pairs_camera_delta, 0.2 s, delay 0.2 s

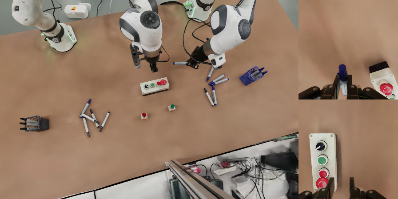R 17 -180 850, 3 26 96, -26 -93 26, 29. L 229 -213 875, -34 14 93, -23 95 -23, 15. Camera 951, 0 -27 -96

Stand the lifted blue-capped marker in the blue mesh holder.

R: position x=-40 y=+36 z=-2 rotation rx=+2.0 ry=-7.4 rz=-15.4 grip=+1 | L: position x=+51 y=+4 z=-7 rotation rx=-0.8 ry=+8.4 rz=-2.9 grip=-15
